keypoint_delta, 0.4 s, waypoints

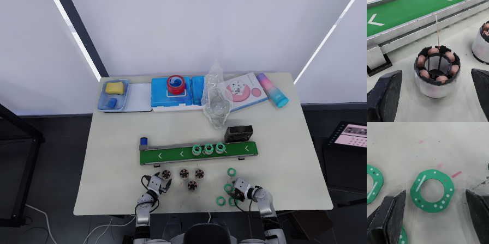R 211 1064 198, -63 70 35, 49 2 87, 53. L -109 1045 246, 44 42 79, 88 -2 -48, 61. Camera 1084, -1 89 46, 100 2 0

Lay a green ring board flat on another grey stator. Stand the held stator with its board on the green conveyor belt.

R495508500500502494502501503 L511521514502504498494503502
